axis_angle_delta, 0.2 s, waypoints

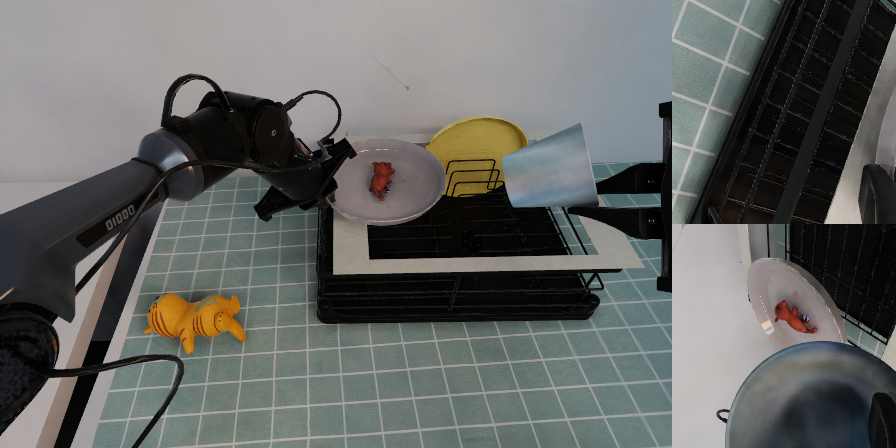R 283 -188 305, 63 47 -62, -71 1 -71, 9. L 432 66 178, 43 -28 -86, 35 -83 44, 3. Camera 19 34 577, 67 3 -74, 0 -100 -4

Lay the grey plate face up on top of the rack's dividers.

right position: 0.0 0.0 0.1; rotation: -0.50 0.29 0.81 0.7; gripper: 0.2
left position: 0.0 -4.0 0.0; rotation: -0.12 -0.35 0.93 2.7; gripper: 0.0
